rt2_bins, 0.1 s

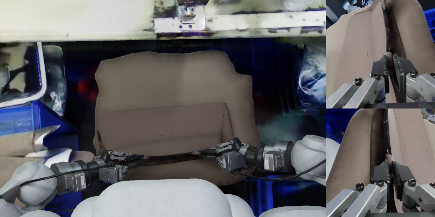R 196 -107 -44, 13 80 -59, 95 7 31, 9. L 184 57 -43, 24 -78 -58, -95 -6 -31, 9. Camera 96 -2 1065, 20 0 -98, -2 -100 0

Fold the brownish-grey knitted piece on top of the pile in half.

0 127 128 123 129 126 128 255 127 128 123 128 125 128 255
